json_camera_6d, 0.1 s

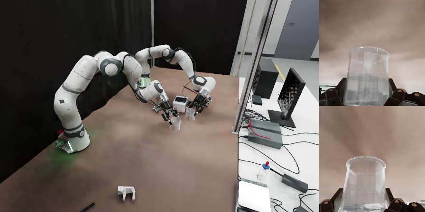R 118 122 1339, 47 87 -14, 74 -31 59, 74. L 253 59 1449, -56 80 -18, 73 39 -56, 74. Camera 854, 0 -86 -52
{"right": {"position": [0.118, 0.122, 1.339], "rotation": [-0.476, 0.381, 0.792, 0.743, -0.308, 0.594], "gripper": 0.074}, "left": {"position": [0.253, 0.059, 1.449], "rotation": [0.380, 0.450, 0.808, 0.733, 0.387, -0.560], "gripper": 0.074}}

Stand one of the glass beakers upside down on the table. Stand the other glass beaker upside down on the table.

{"right": {"position": [0.137, 0.118, 1.344], "rotation": [-0.456, 0.431, 0.779, 0.728, -0.323, 0.605], "gripper": 0.034}, "left": {"position": [0.256, 0.060, 1.440], "rotation": [0.351, 0.489, 0.798, 0.743, 0.372, -0.556], "gripper": 0.034}}
